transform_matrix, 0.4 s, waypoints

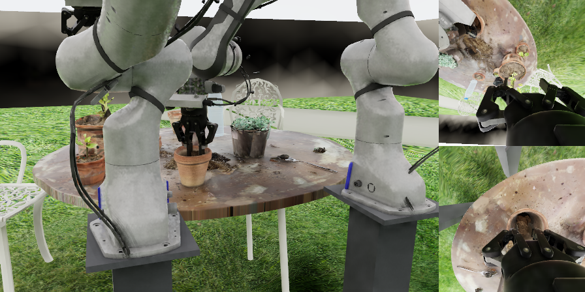R 257 107 88, -1 -2 -100, 68 74 -2, 35. L 343 365 383, 44 -1 -90, -2 100 -2, 88. Camera -778 366 358, 93 -30 -23, -30 -95 0
right matrix: -0.737 0.676 -0.006 0.257 0.676 0.736 -0.021 0.107 -0.010 -0.020 -1.000 0.088; gripper: 0.035
left matrix: -0.898 -0.024 0.439 0.343 -0.032 0.999 -0.011 0.365 -0.439 -0.024 -0.898 0.383; gripper: 0.088

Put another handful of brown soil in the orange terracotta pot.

right matrix: -0.746 0.666 -0.003 0.262 0.666 0.746 0.000 0.113 0.002 -0.002 -1.000 0.074; gripper: 0.050
